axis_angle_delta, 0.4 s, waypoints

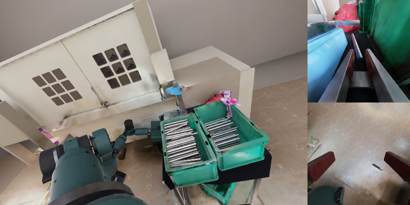R 562 -413 -190, 50 -3 -87, -2 -100 2, 86. L 562 607 14, 81 -52 -27, -54 -84 0, 16. Base. Head 58 43. Camera 285 39 645, 32 79 -52, 78 -53 -33

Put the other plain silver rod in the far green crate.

right position: 0.0 0.0 0.0
left position: 0.0 0.0 -0.4; rotation: -0.19 0.14 0.97 0.1; gripper: 1.7
base: 0.0 0.0 0.0
head: 0.0 0.1
